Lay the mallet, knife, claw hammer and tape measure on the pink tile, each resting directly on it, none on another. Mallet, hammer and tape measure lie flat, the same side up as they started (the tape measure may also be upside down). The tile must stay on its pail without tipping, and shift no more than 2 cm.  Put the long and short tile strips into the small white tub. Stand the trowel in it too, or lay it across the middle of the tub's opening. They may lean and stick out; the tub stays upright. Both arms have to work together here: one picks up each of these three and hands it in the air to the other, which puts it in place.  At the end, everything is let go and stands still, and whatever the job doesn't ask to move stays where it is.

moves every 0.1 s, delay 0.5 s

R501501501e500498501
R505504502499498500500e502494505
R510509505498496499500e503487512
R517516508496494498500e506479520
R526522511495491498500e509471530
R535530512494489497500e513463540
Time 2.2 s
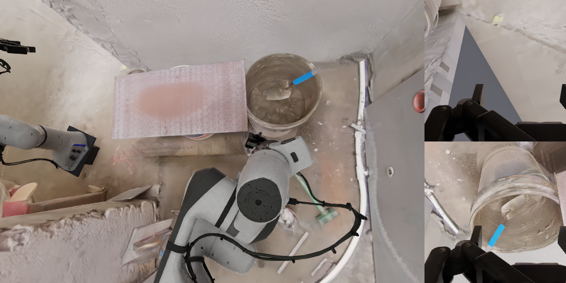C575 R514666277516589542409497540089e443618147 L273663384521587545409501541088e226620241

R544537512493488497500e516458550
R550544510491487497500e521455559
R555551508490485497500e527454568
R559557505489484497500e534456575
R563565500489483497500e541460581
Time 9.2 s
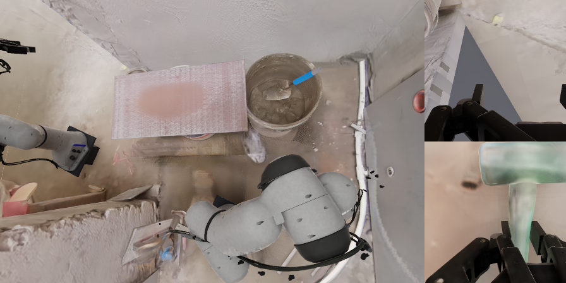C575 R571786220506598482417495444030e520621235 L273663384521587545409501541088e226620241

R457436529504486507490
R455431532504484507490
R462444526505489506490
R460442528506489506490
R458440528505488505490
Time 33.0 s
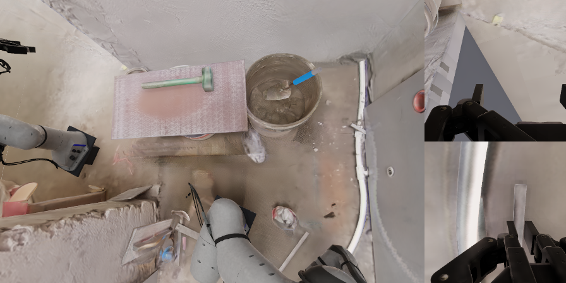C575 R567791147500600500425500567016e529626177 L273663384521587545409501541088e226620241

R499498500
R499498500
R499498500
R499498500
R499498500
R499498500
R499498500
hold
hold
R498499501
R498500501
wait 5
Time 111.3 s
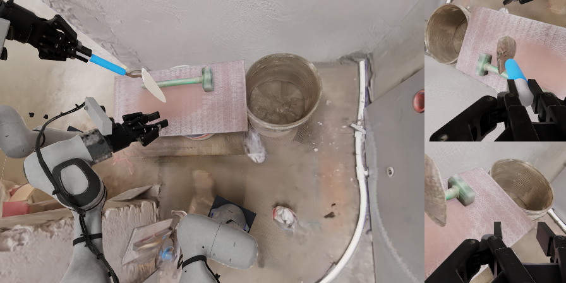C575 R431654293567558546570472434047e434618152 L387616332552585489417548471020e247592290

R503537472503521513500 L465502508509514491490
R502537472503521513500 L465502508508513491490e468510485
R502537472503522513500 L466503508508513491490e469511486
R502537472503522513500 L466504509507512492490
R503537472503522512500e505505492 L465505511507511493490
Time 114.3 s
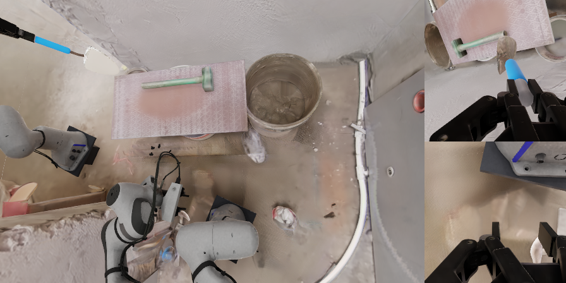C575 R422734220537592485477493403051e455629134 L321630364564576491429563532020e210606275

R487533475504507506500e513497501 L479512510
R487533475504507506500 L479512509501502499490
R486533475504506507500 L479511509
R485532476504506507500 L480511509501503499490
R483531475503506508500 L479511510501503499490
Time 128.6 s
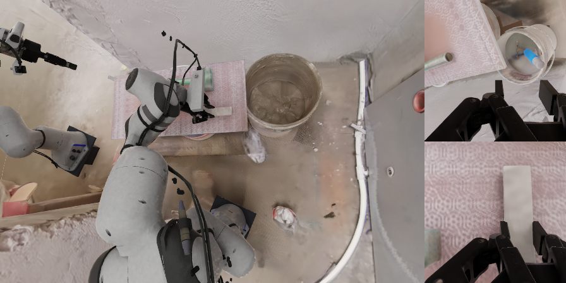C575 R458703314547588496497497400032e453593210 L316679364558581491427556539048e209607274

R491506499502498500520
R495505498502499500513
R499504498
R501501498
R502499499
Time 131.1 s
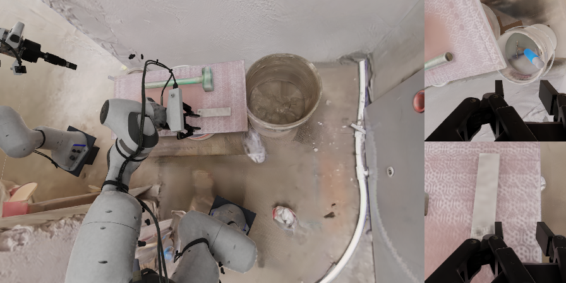C575 R445696299553584513507510401045e443598183 L316679364558581491427556539048e209607274

R493499476503496500493
R491501477502496501495
R490501478501497501500
R491501480
R491501482500498501500
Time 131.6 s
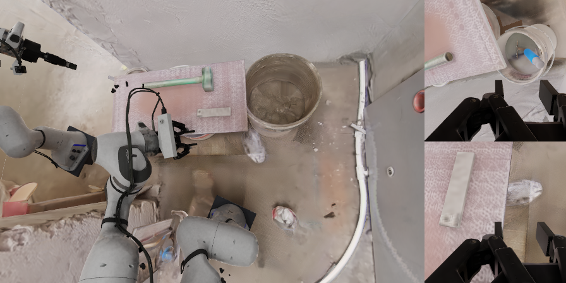C575 R443694286557579524515518403044e444606162 L316679364558581491427556539048e209607274

R492502482
R492502482499499501500
R491502481499499500500
R492502482
R493502484
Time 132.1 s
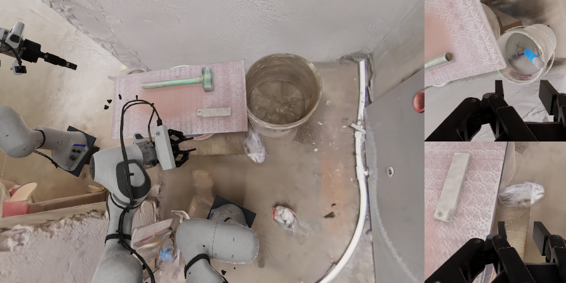C575 R441694281557577530520522405038e447611153 L316679364558581491427556539048e209607274

R494502486
R494502487497502501500
R494503488497502501500
R494502490
R494500494
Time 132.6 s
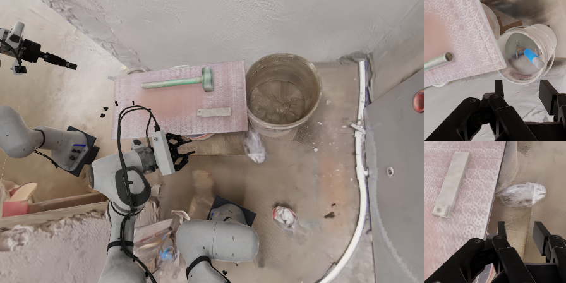C575 R440694278556576533523524406038e449613150 L316679364558581491427556539048e209607274

R496498497
R497498500
R498499501
hold
hold
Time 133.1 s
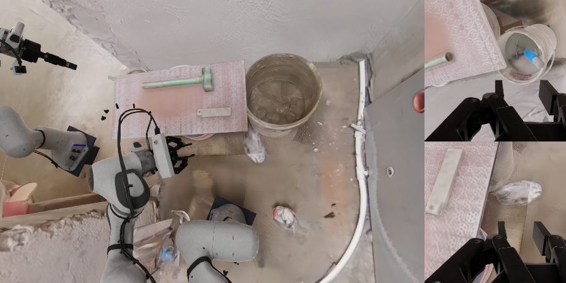C575 R440695275556577531521522405038e450614149 L316679364558581491427556539048e209607274

hold
hold
R499503501e500498503
R495510501499501503500e500493507
R488522500498502507500e500487515
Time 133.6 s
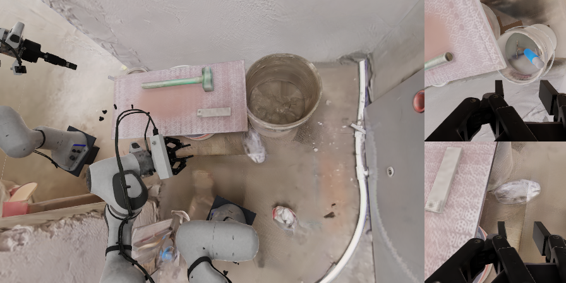C575 R439694275556577531521522405038e450613149 L316679364558581491427556539048e209607274

R480536499496503511500e501479526
R472550498495504515500e501471538
R465562495494507518500e502465550
R460573488492510521500e502461562
R455580480490514524500e502460573
R452585471488518525500e502461584
R450586462487523525500e502465593
R449585453485527525500e502472602
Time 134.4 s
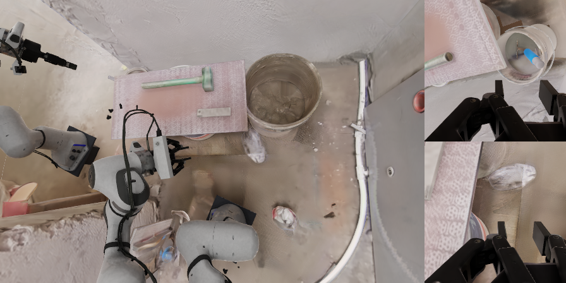C575 R432704273548584524513521403038e450608157 L316679364558581491427556539048e209607274

R450581444484532523500e501480608
R454577438482535521500e500489613
R458571432481539517500e498500616
R464565429480541513500e497511616
R471559427480543509500e495523615
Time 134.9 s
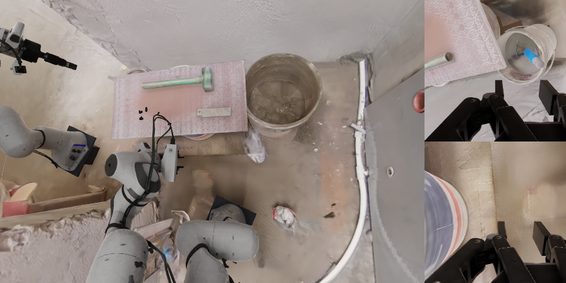C575 R416732263525597504483508402038e450598181 L316679364558581491427556539048e209607274

R479553426480543505500e494533611
R485547426480543501500e494542606
R492541428481542497500e494550599
R498535430482539494500e493556590
R504530433484536491500e493559580
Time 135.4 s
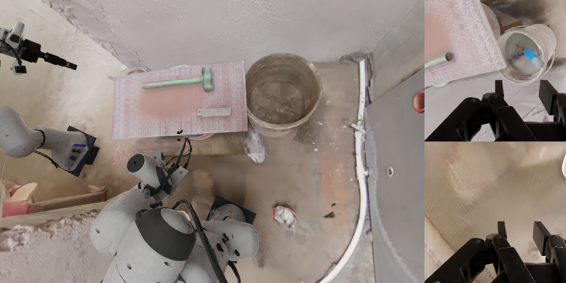C575 R400755241499597477439481423038e450596217 L316679364558581491427556539048e209607274

R509525436485532489500e493560568
R512520441487528488500e492558557
R514515448489523489500e492554546
R516512457492519490500e492547537
R515509465495514491500e493539527
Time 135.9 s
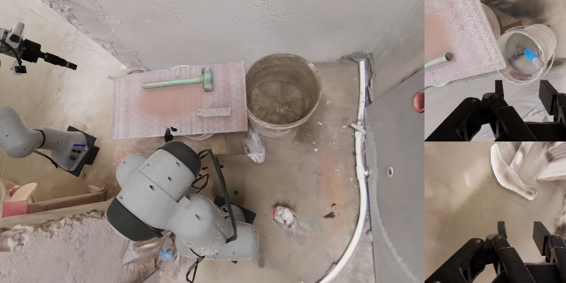C575 R395769216484590459409471471038e448610248 L316679364558581491427556539048e209607274

R513507475497509493500e494528518
R512505484499504495500e494517510
R511503491501501497500
R509502496503499499500
R508503499503497500500
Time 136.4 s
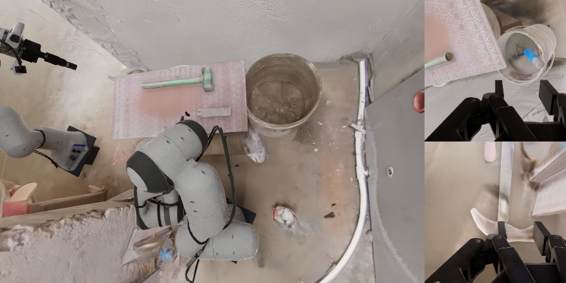C575 R397774199481585451402481506038e447625265 L316679364558581491427556539048e209607274

R509503499503497500500e495500499
R509503499503497499500
R510503498503497499500
R509502498502498499500
R506501499
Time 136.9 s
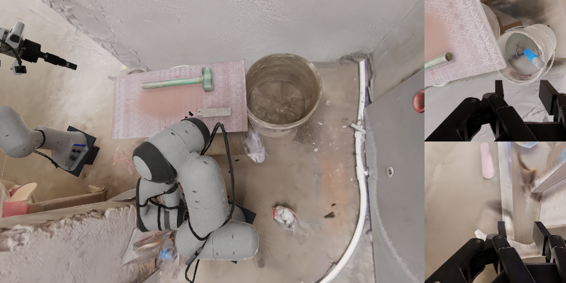C575 R398774196481584449402485512038e447631269 L316679364558581491427556539048e209607274

R503500500
hold
hold
R500500502
R500500502
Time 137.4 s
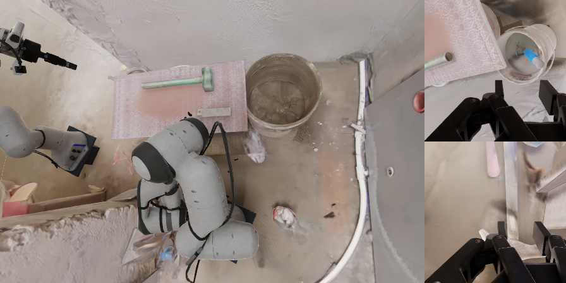C575 R400775195482585450402485509038e446631269 L316679364558581491427556539048e209607274

hold
hold
hold
hold
hold
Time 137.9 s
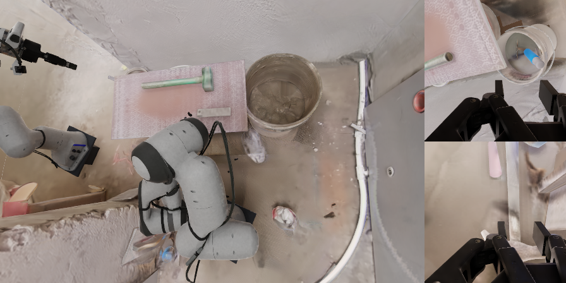C575 R400775195482585450402485510038e446631269 L316679364558581491427556539048e209607274

hold
R499507495499499499500
R497514492
R494521488498499499495
R489526486497500499495
R487527485496501500494
R488526485496502500500
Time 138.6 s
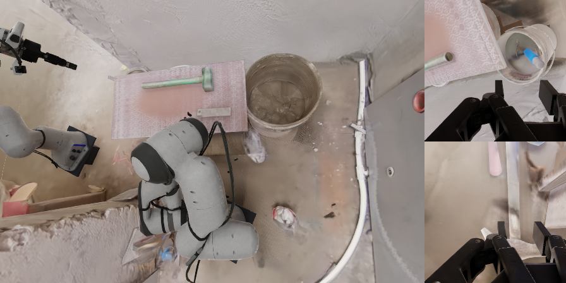C575 R401775195483585451402485509038e445632269 L316679364558581491427556539048e209607274

R489523486497502500500
R491520487
R492515490
R494511493
R495508495
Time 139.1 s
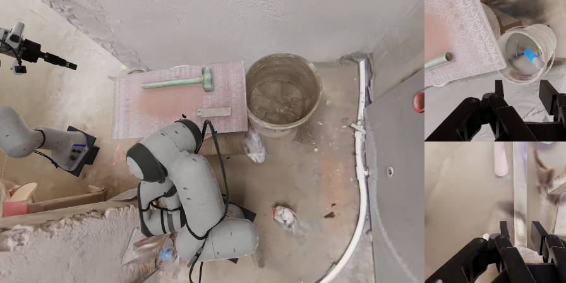C575 R400781192486585449401488507033e439638270 L316679364558581491427556539048e209607274

R496507497
R497506497499500501468
R497506497499500501468
R497505497499500501471e503516507
R498504497500500501481e503514507
